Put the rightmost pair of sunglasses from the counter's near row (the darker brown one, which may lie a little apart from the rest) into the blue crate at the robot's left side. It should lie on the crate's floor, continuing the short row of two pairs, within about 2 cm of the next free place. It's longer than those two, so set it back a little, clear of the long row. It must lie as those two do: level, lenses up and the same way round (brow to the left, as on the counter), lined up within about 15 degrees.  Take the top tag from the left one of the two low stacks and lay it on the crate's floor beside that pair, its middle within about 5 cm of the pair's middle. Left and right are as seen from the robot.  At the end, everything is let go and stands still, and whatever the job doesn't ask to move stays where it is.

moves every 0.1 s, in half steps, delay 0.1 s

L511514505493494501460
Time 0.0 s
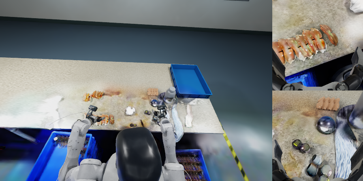C549 R563742402485528595599499515127e580767276 L422739377527561575595498468126e391742267

L521530511485488500460
L539542517478484501460e472466545
L543552521473480502460e468454560
L543556521472480505463
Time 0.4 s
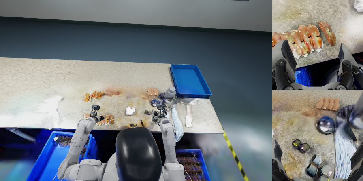C549 R563742402485528595599499515127e580767276 L428747380517571568598494482068e390739275

L543556521472480503478
L549552523473480502492e513476582
L550554521471480501500e514470584
L541554522472480505500
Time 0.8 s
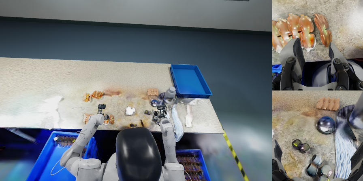C549 R563742402485528595599499515127e580767276 L436759384506585553600493500046e391734290

L541554522474480504500
L524532515486488503500
L515528511486490503500
L516536509482488501500e512468542
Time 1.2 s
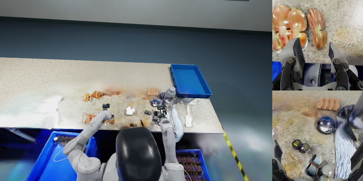C549 R563742402485528595599499515127e580767276 L442767387499591541599495513046e394728302

L512534512484488502500
L507524509490492502500
L507522505493494501500
L505520504491492501500e507480520
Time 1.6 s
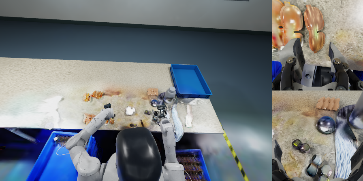C549 R563742402485528595599499515127e580767276 L444773388496594533598497519046e396724308

L504518502491494501500e502474520
L497510507497496503500
L496512505497496503500
L501512503496496500500
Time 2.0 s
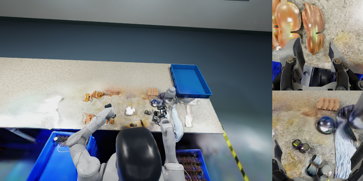C549 R563742402485528595599499515127e580767276 L445776389494596528597499523046e397721311

L504512502494496499500e503482514
L504512502494494499500e502476516
L493504506
L495502502
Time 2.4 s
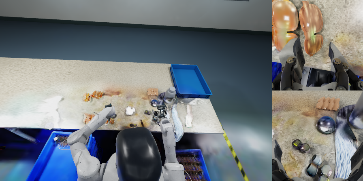C549 R563742402485528595599499515127e580767276 L445778389494597525597499526046e398719313

hold
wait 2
L498516499502502501500
L499530497
L501534492
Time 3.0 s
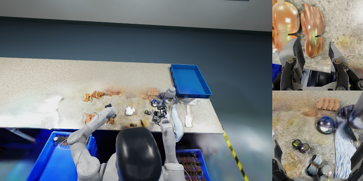C549 R563742402485528595599499515127e580767276 L445781389493596526597500525046e398719312

L504522495
L503518497e498494504
L503518499e498492504
L493514501
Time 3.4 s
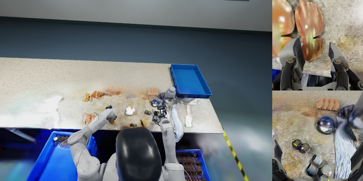C549 R563742402485528595599499515127e580767276 L446785389494596526597499525046e398721312

L496512500
L499514497
L501516498
L503514499
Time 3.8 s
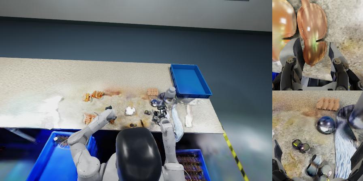C549 R563742402485528595599499515127e580767276 L445787389493596526597500525046e398721312

L503508499
L503504499498502499494
L504502500500502500494
L503500499500500500488
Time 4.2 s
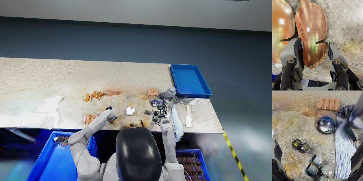C549 R563742402485528595599499515127e580767276 L445788389494597525597500525041e399722311

L503500499500500500488
L503500499500500500488
L503500499500500500488
L503500499500502500488
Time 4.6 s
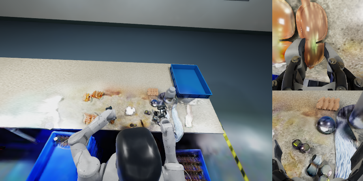C549 R563742402485528595599499515127e580767276 L445788389494596526597500525028e399722311

L502500501500500500488
L500500500500500500494
L500500500500500500494
L500500500500500500494
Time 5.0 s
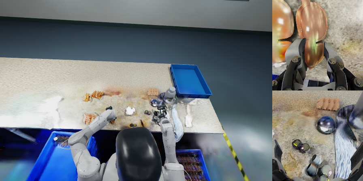C549 R563742402485528595599499515127e580767276 L445788389494596526597500525028e399721312

L500500500500500500504
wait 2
L500480500
L500458500
L492424499
L487406494
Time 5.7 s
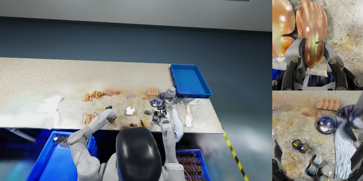C549 R563742402485528595599499515127e580767276 L445781387494597524597500525028e396718311

L469430480504502502500
L456464461502506501500
L448484449
L468490469e462468471
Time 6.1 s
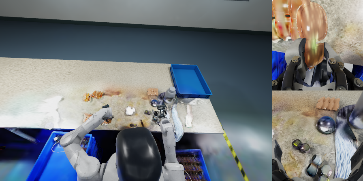C549 R563742402485528595599499515127e580767276 L437771380494597525597500522028e388711307

L468498469502504501500e464468467
L453500458503506503500
L445506446499506502500
L466504463
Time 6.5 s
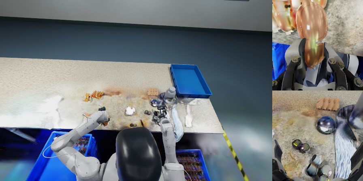C549 R563742402485528595599499515127e580767276 L429771372495597525598500519028e381706298

L465504465500502500500
L458504456501506498500
L444504448
L463502464500502500500
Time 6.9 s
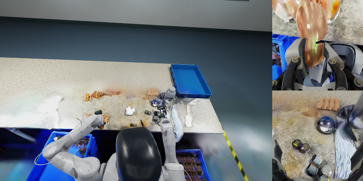C549 R563742402485528595599499515127e580767276 L421772364497597526599499516028e375703287

L465502465501504503500
L456504455502506501500
L445506446500504500500
L461504464
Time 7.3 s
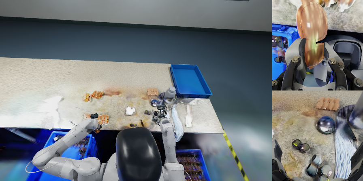C549 R563742402485528595599499515127e580767276 L413773355498596526599499512028e371696276

L463502464499504502500
L458502456500506500500
L443506445499504502500
L462506462
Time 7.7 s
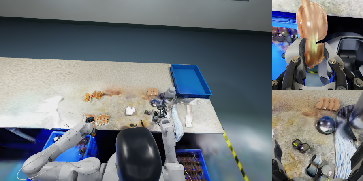C549 R563742402485528595599499515127e580767276 L405774347499596527600499508028e369686266

L463506460499502502500
L457504453500506500500
L442506442
L462506462499502502500
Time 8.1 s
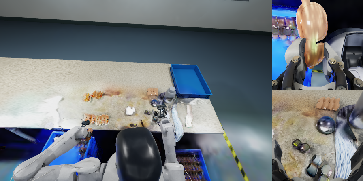C549 R563742402485528595599499515127e580767276 L396774339499596527600499505028e371676258

L463506460497504501500
L457504453
L443506445499502502500
L462504462
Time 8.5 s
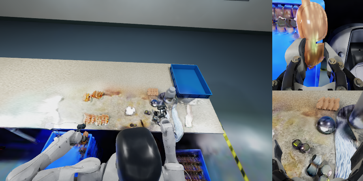C549 R563742402485528595599499515127e580767276 L389775330500596527600499501028e373668252

L460508461499502502500
L454512456499506502500
L441514444
L460510461499500502500
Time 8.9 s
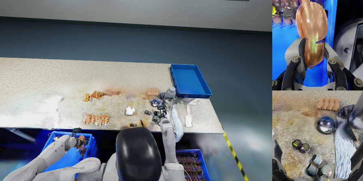C549 R563742402485528595599499515127e580767276 L380777322501597526600500498028e376663248

L463520464500502500500
L458532460
L448538449497500501500
L465526465
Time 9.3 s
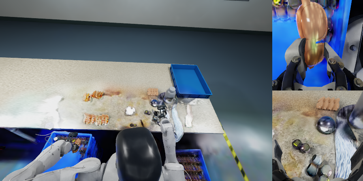C549 R563742402485528595599499515127e580767276 L373783314502596526600499496028e377662247

L472532473
L477542477
L477544473
L482534477
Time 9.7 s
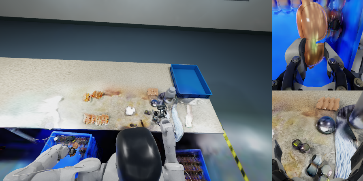C549 R563742402485528595599499515127e580767276 L368790309501597526600500496028e376663249

L485524485e496504515
L490522489e496504515
L492520492
L494518493
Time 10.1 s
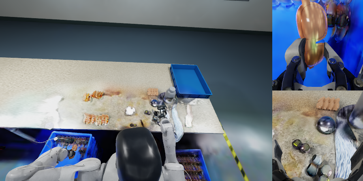C549 R563742402485528595599499515127e580767276 L366794307501597526600500496028e375665251

L493514495
L493512495
L493512497
L493512495
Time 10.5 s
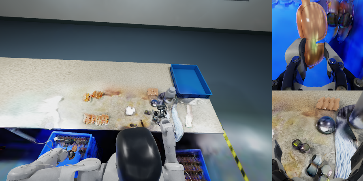C549 R563742402485528595599499515127e580767276 L365797306501597526600500497028e374667252

L495512496
L497508497
hold
hold
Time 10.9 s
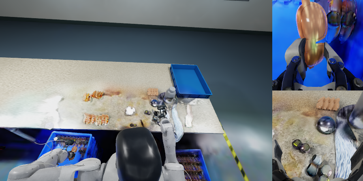C549 R563742402485528595599499515127e580767276 L365798305501597526600500497028e373668253

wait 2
L499520497
L498542495
L501552492
L501546494
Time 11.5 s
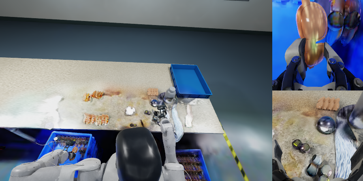C549 R563742402485528595599499515127e580767276 L364805305501597526600500496028e372672255

L502538496
L502530496
L502524496
L501518498
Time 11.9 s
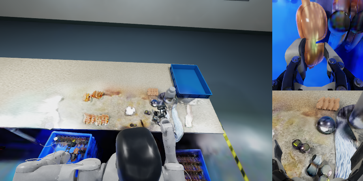C549 R563742402485528595599499515127e580767276 L365812304501597526600499496028e370677258

L503516499
L503514499
L503512499
L503512499
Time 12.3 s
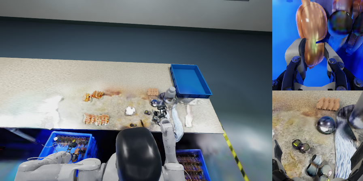C549 R563742402485528595599499515127e580767276 L366814304501597526600500496028e370679260

L503512499
L503510499
L500504500500500500514
L500502500500500500510
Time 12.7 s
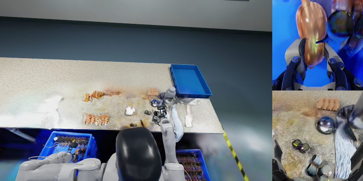C549 R563742402485528595599499515127e580767276 L366816304501597526600500496031e370681260

L498500499500500500506
hold
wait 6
L497478501
L497458501
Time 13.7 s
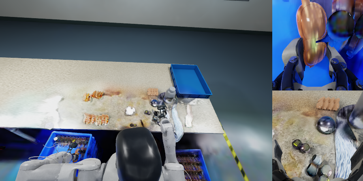C549 R563742402485528595599499515127e580767276 L366815303502597525600499496037e370678259

L501426509502504501508
L505408513502508501508
L513394525502514501505
L527390533502522501500
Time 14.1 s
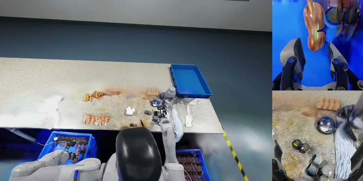C549 R563742402485528595599499515127e580767276 L366798304502597524600500491044e373668253

L553408549502524501500
L577428555502524501500
L584458553503522499500
L572478546502518501500
